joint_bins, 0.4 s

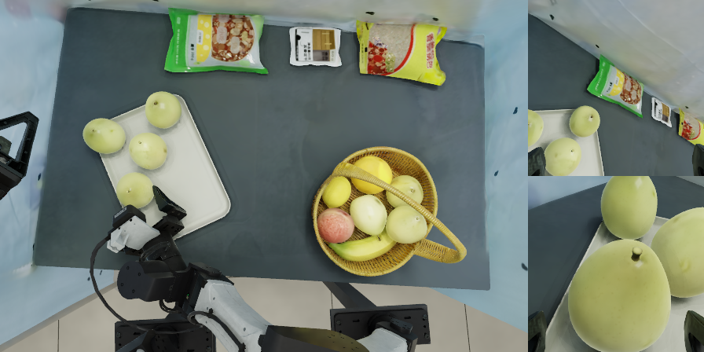R joints 70 129 72 30 35 9, 285 262 58, 79 49 -37, 56 -82 12, 87. L joints 30 81 87 -50 39 -14, 368 316 332, 80 -27 -53, 13 -79 60, 92. Camera 268 24 711, 10 -3 -99, -5 -100 2

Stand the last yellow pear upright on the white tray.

122 98 118 89 117 138 227 128 128 128 128 128 128 242
